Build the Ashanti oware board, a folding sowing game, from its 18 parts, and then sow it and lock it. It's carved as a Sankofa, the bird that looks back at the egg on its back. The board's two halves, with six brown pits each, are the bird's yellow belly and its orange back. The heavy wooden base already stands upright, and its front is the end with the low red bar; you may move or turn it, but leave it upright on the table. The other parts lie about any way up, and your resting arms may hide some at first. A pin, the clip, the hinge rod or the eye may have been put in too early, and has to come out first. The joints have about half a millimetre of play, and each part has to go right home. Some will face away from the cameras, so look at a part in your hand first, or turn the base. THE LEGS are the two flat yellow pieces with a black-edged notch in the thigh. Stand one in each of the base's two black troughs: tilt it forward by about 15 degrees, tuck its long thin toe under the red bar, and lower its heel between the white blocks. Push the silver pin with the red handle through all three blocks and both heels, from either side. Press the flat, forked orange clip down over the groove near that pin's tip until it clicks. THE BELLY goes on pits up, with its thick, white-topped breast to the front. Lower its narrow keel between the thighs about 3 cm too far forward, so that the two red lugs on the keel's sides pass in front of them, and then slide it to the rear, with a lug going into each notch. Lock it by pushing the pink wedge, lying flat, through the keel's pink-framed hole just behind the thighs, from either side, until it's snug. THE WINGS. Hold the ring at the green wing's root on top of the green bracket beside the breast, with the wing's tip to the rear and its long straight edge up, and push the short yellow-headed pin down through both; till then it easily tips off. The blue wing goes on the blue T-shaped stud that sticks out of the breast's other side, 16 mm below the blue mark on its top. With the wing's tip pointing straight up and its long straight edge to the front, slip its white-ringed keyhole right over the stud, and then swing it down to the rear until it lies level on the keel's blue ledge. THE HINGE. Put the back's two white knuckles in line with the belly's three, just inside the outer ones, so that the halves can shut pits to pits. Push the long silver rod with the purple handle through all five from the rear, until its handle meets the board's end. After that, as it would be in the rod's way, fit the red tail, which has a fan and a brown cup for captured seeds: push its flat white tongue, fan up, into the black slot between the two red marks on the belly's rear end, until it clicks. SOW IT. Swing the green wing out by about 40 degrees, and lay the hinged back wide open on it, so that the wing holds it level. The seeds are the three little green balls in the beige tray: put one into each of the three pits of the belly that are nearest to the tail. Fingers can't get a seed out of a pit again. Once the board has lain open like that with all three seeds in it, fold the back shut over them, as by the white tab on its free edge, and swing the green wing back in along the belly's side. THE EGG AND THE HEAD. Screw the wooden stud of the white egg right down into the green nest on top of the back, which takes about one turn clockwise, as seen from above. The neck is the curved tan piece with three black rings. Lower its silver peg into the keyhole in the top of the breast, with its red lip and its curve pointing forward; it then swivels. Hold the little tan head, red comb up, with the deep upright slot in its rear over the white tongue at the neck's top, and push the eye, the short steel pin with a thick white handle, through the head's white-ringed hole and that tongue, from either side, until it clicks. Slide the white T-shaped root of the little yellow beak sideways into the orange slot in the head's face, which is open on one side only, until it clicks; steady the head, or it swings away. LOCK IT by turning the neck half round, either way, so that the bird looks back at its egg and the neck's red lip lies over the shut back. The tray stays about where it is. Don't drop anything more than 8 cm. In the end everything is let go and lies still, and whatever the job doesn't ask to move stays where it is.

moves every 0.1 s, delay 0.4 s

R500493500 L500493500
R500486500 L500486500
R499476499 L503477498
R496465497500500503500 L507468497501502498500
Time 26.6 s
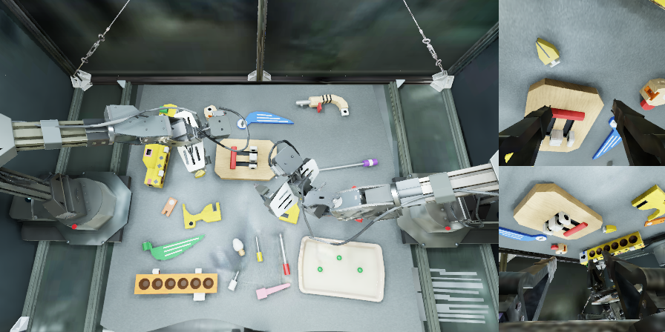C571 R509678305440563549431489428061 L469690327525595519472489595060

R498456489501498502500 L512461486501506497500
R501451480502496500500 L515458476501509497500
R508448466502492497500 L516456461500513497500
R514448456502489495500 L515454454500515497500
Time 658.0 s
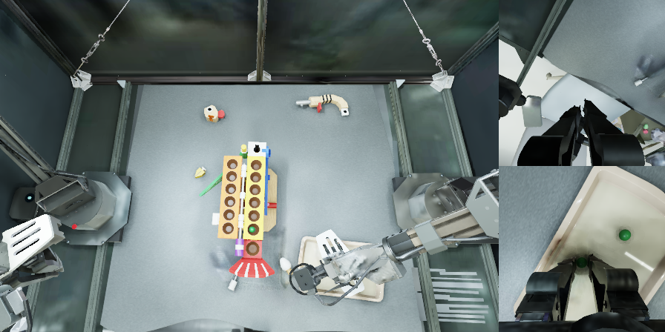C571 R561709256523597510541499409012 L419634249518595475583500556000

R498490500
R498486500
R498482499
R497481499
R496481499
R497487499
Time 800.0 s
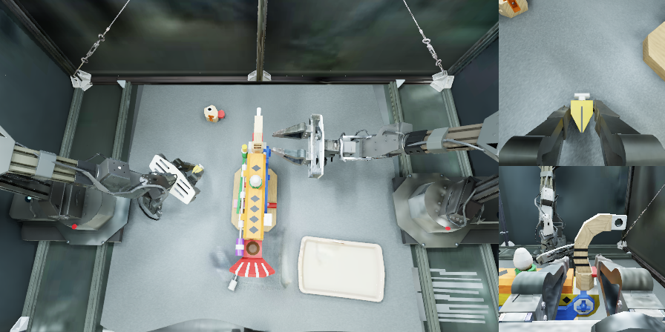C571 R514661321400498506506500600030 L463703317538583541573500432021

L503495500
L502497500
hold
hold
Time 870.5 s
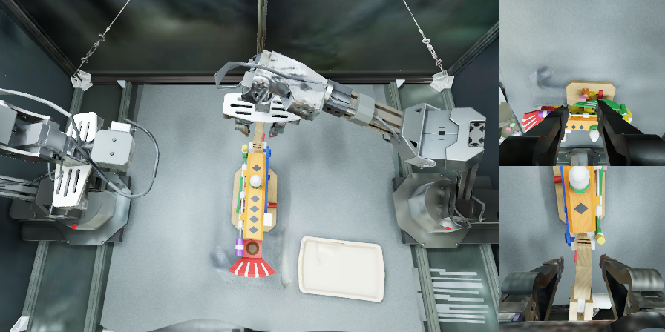C571 R506656322500600500401500512042 L441634290531595498502501600026

R499496500
R499496500
R500497500
R500497500
R500497500
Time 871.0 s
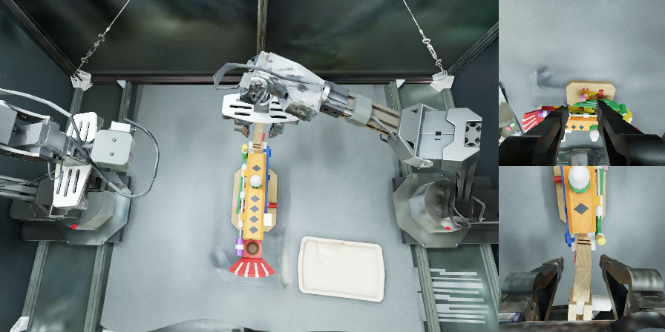C571 R506656322501600500401501512042 L441634290531595498502501600026

hold
hold
hold
R500500500500500500495
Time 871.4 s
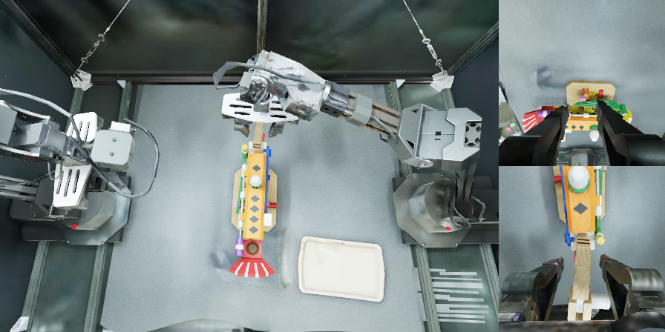C571 R506655322500600500401500512042 L441634290531595498502501600026

R500499500500500500495
R500500500500500500490
R499500499500500500490
R500501500500500500490
R500501499500500500490
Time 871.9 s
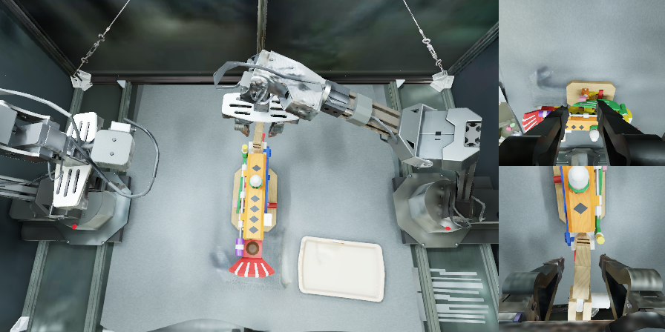C571 R506655323500600500401500512039 L441634290531595498502501600026

R500501500500500499490
R501501500500500499490
R500501500500500500490
R499501500500500500491
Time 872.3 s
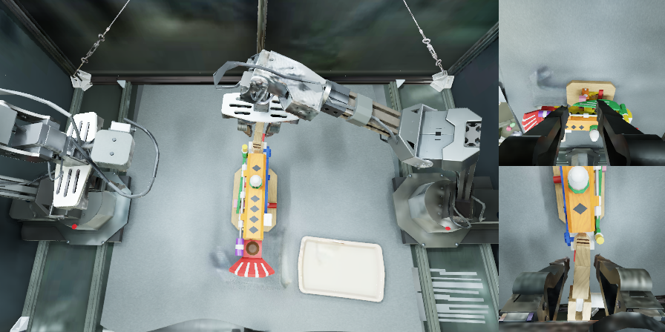C571 R506655322500600500401500512025 L441634290531595498502501600026

R500501501500500500492
R501501501500500500495
R501501500500500500505
R501501501500490499500
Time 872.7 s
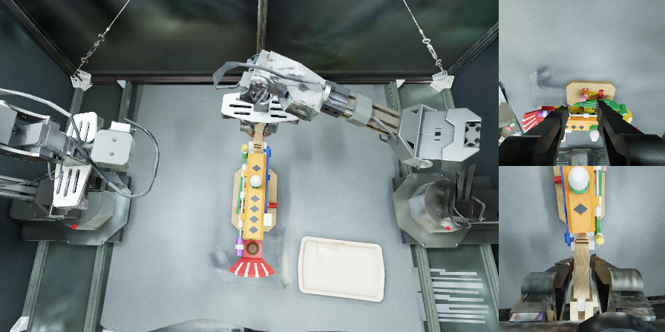C571 R506655322500600500401500512018 L441634290531595498502501600026

R501501501500480499500
R500500500500464499500
R500500500500452499500
R500500500500446499500
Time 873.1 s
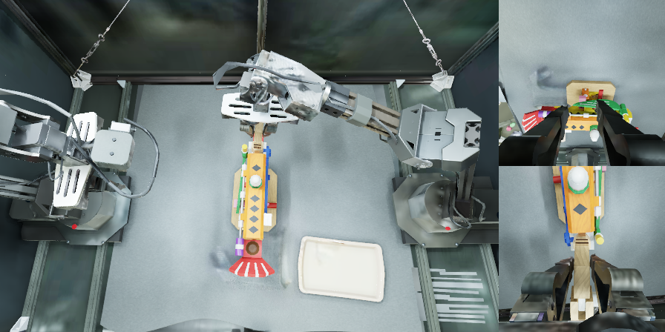C571 R505655322500600500400500508018 L441634290531595498502501600026

R500500501500445499500
R500501501499446499500
R500501500499446499500
R500501500500446499500
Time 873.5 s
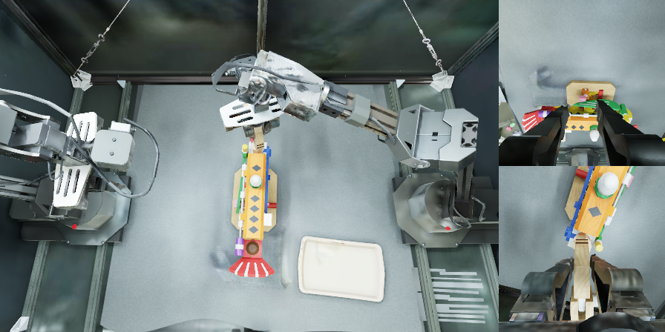C571 R505655322500600500411500454018 L441634290531595498502501600026

R499500500500445500500
R499501501500445500500
R500501501499445499500
R500501500499446499500
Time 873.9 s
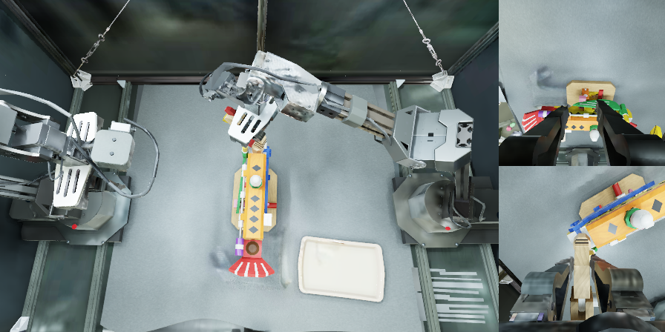C571 R506655322501600500463500407018 L441634290531595498502501600026

R500500499499446499500
R499500499499446500500
R500501499499445500500
R500501499499445500500
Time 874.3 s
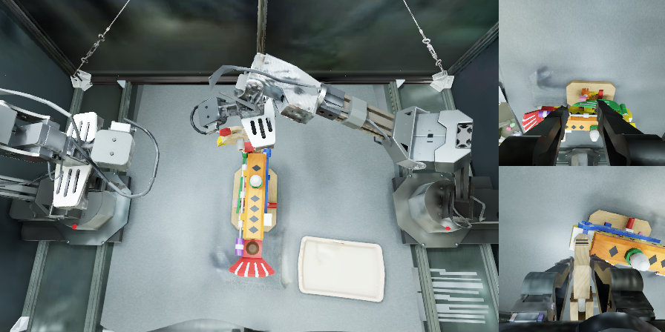C571 R506655322501600500533500406018 L441634290531595498502501600026

R501500498499445499500
R501500498500455499500
R501500497499466500500
R501500497499481500500
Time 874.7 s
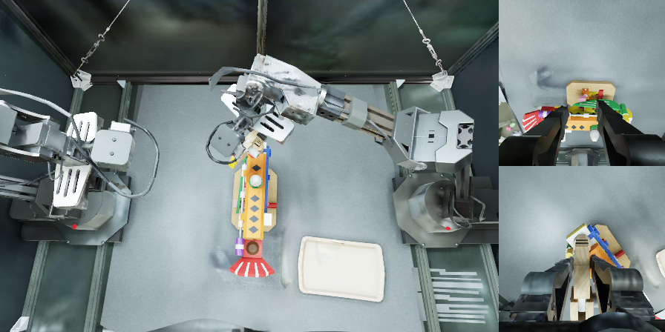C571 R506655323501600500587500450018 L441634290531595498502501600026

R502500498499492500500
R502501498
R501500498
R501500498
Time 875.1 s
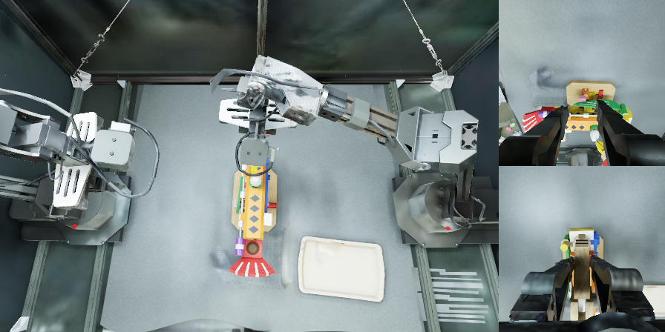C571 R506655323500600501600500494018 L441634290531595498502501600026

R501501498
hold
hold
hold
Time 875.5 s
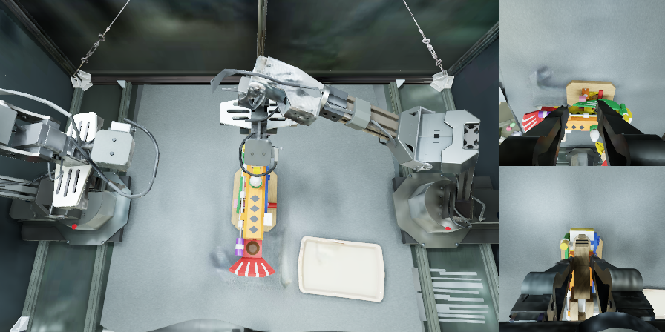C571 R506655323500600501600500495018 L441634290531595498502501600026

hold
R500500499499500500526
R500500499500500500526
R500499500500500500517
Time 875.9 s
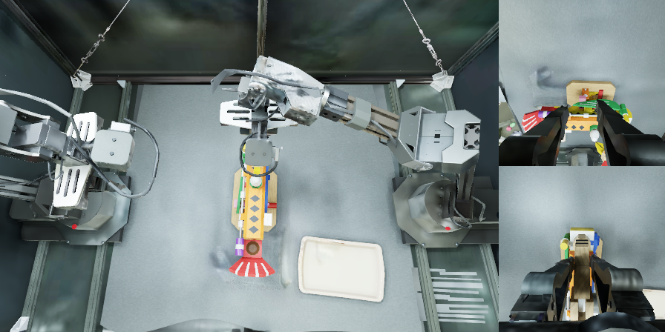C571 R506655323500600501600500496018 L441634290531595498502501600026

hold
hold
hold
hold
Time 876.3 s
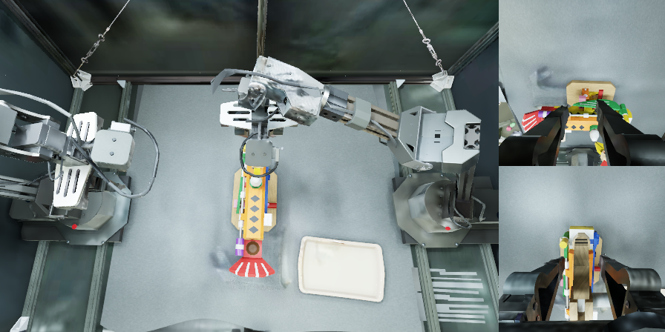C571 R506655322501600499600499496042 L441634290531595498502501600026

R499495501501500502500
R500492501502501504500
R500487500503500507500
R501482500503500509500
R501481500503500510500
R501482499503500510500
R501483499503500510500
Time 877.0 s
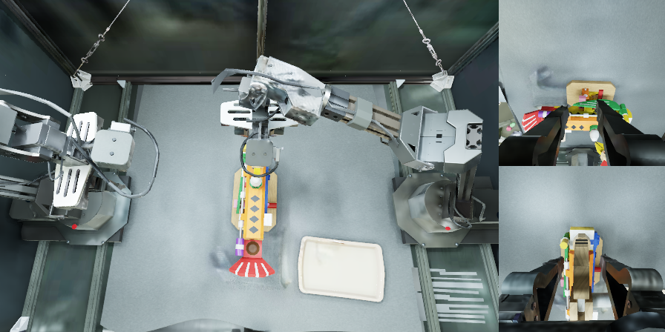C571 R506654323498600501600503496042 L441634290531595498502501600026

R501484499503500509500
R501490499502500506500
R501496499
hold
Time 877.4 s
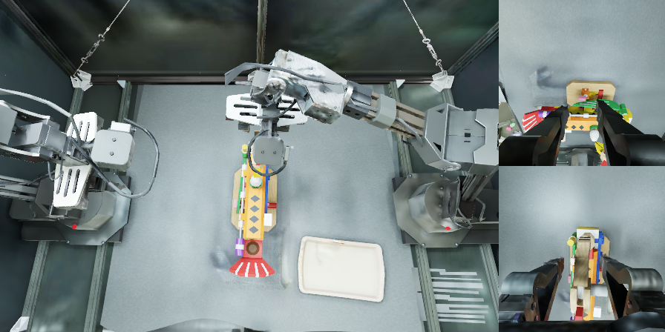C571 R506648323486599505599514496042 L441634290531595498502501600026

hold
hold
hold
hold
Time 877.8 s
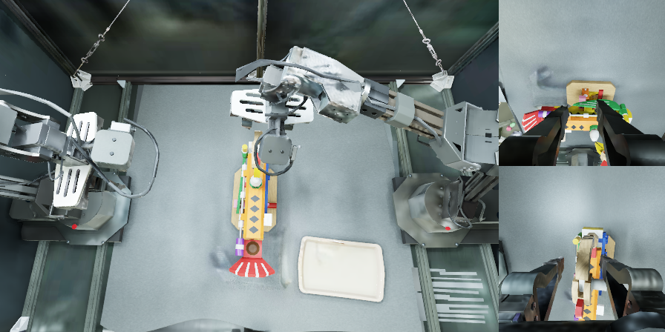C571 R506645323481598506598519496042 L441634290531595498502501600026

hold
hold
hold
hold
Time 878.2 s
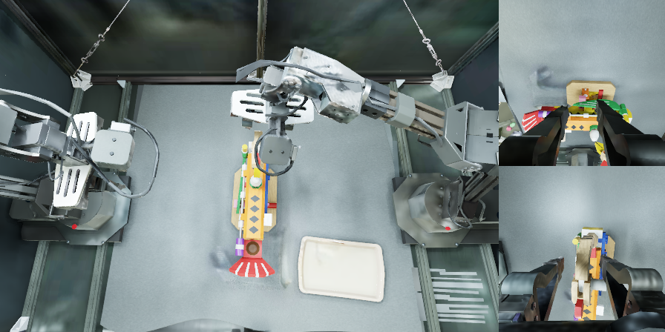C571 R506645322481598506598519497042 L441634290531595498502501600026

hold
R501493499499501500500
R502486497499502500500
R506476492498506501500
R510471488498509502500
R517467483497514503500
R522465480497516504500
R526467478496518504500
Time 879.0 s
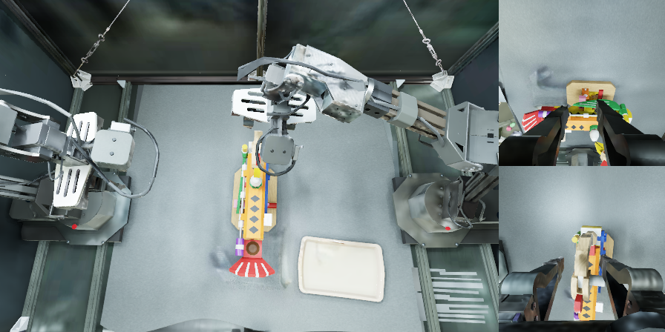C571 R508642321482598506598519493042 L441634290531595498502501600026

R529472477495520503500
R531478478494520502500
R531482479494520502500
R521490486496513500500
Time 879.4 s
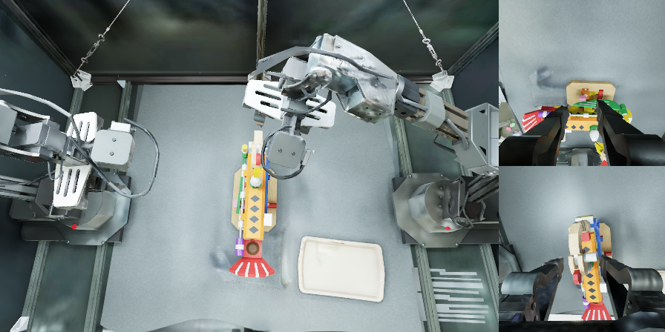C571 R515630315478597506594522474042 L441634290531595498502501600026

R521493485496513500500
R525493484495516501500
R518496487496512501500
R520497487496512501500
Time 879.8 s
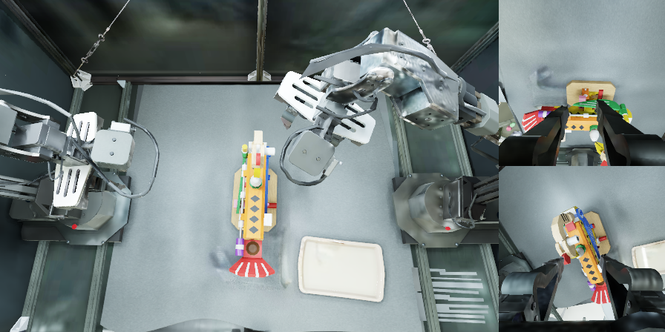C571 R525622307476597505584523452042 L441634290531595498502501600026

R525498486495516500500
R531498482494519501500
R532500482494520501500
R532503484493520501500
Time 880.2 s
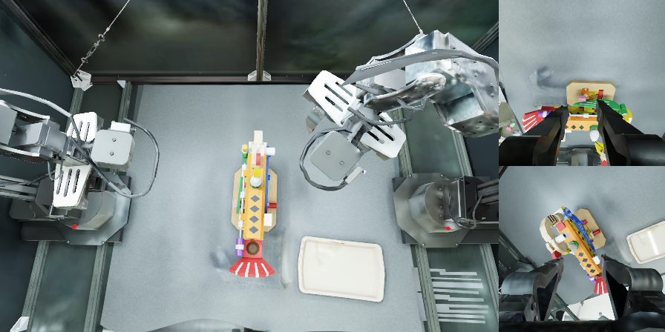C571 R533619303475597505575522437042 L441634290531595498502501600026

R531506485493520501500
R531509486493520500500
R530512486493520500500
R530516488493519500500
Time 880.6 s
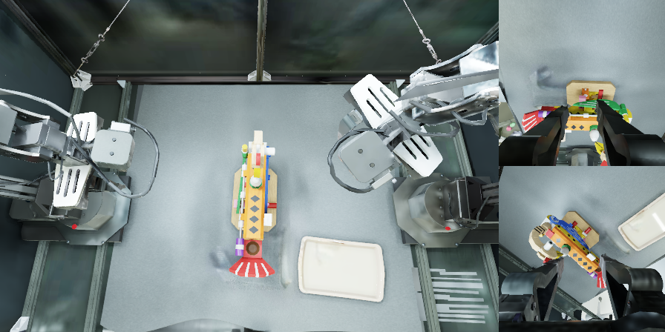C571 R546616296473596504556519419042 L441634290531595498502501600026

R529519489493519500500
R525521491494518500500
R521522491494516499500
R511518495496510498500
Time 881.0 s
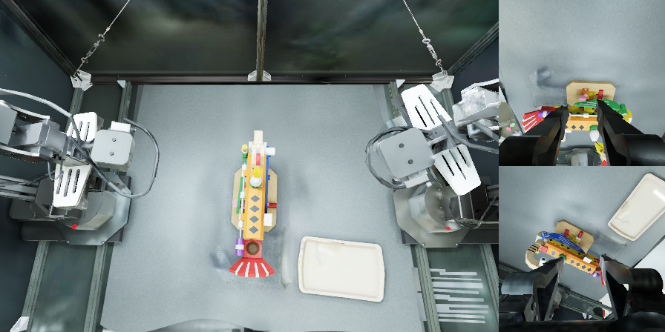C571 R559618291471596503533513406042 L441634290531595498502501600026

R506519497497508498500
R504520497498507498500
R504519497498506498500
R502516498498505497500
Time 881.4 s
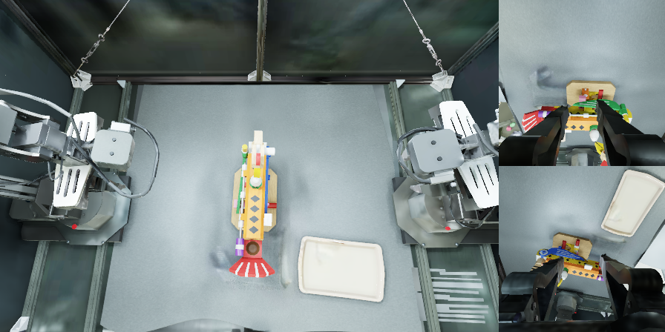C571 R569623288469595502514506401042 L441634290531595498502501600026

R499515499499504497500
R497515500499503497500
R496514499499502497500
R496514500499502497500
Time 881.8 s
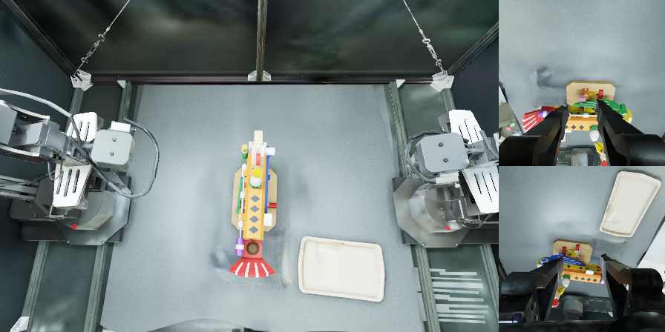C571 R573627287468595501506504400042 L441634290531595498502501600026

R496514500499502498500
R496513500499502498500
R495511500500502497500
R494508500500501497500
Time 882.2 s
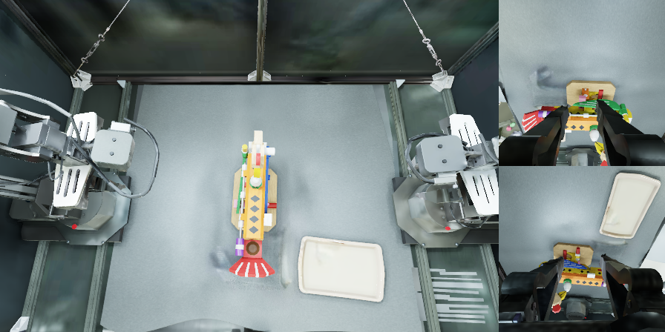C571 R574630287468595501504503400042 L441634290531595498502501600026

R494506500500501497500
R494506500500501497500
R494506500500500497500
R494506501500500497500
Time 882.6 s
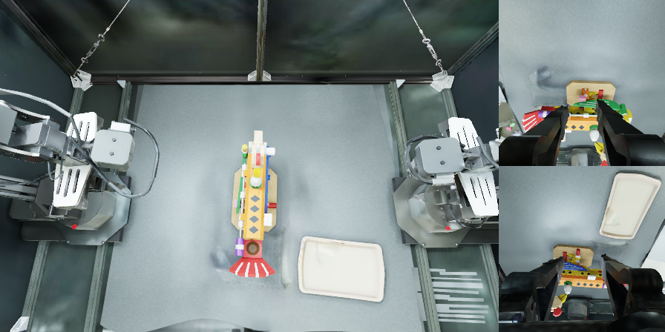C571 R574632286468595501503502400042 L441634290531595498502501600026

R494505501
R497504501
R498502501
hold
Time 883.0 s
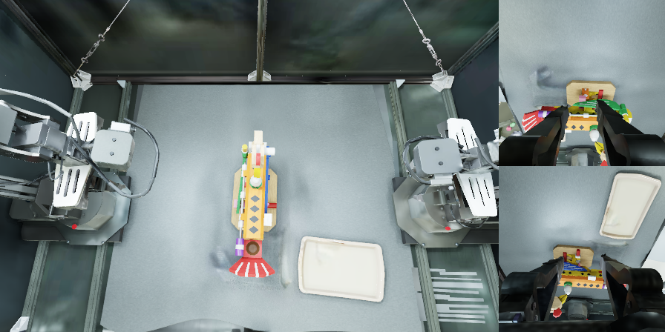C571 R574632286469595501502502400042 L441634290531595498502501600026

hold
hold
hold
hold
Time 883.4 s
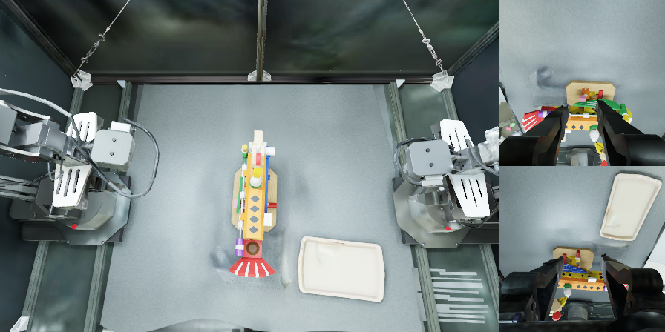C571 R573633286470595501502502400042 L441634290531595498502501600026

hold
hold
hold
hold
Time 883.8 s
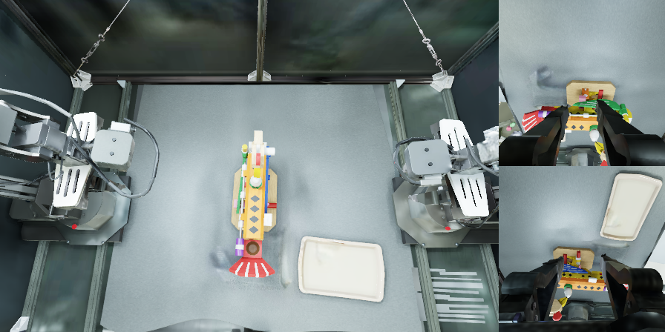C571 R573633287470595501502502400042 L441634290531595498502501600026

hold
hold
hold
hold
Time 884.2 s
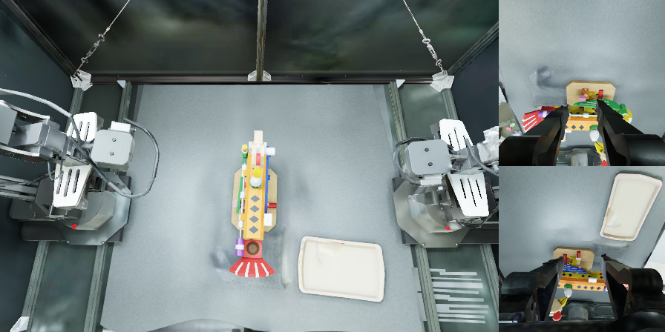C571 R573633287470595501502502400042 L441634290531595498502501600026

hold
hold
hold
hold
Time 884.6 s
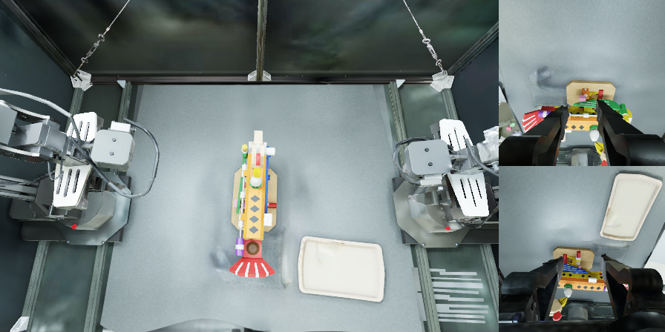C571 R573633287470595501502502400042 L441634290531595498502501600026

done
